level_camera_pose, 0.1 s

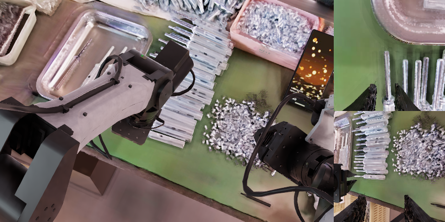R 164 624 224, -33 73 60, 77 58 -28, 40. L -70 770 313, -21 97 13, 38 -4 93, 20. Camera 813, 0 91 41, 100 0 0
R541656306467573560577558472040 L482693328479597513538496593020

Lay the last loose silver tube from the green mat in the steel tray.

L482697327475596510531498595021
